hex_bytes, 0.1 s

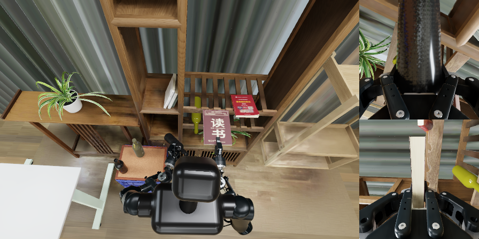R 233 1028 489, 4 -8 100, 1 100 8, 18. L -7 1225 543, 34 5 94, -38 -91 18, 68. Camera 897, 0 85 52, 100 0 0

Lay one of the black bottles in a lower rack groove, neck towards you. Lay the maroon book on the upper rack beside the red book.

7FA7AD87A80B803806FFF76F82C86A80F7948BBAE4
